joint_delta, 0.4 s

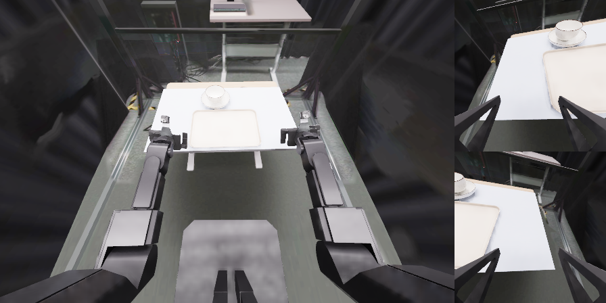R joints -7 9 0 -87 1 1 33, 617 -273 137, 87 -9 -49, -1 -98 17, 99. L joints 6 -8 0 86 0 -1 -33, 608 266 114, 84 8 -53, 0 -99 -15, 99. Torso joints 60. Base. Camera 219 27 630, 50 -1 -87, 0 -100 1

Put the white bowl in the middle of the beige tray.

B521500500
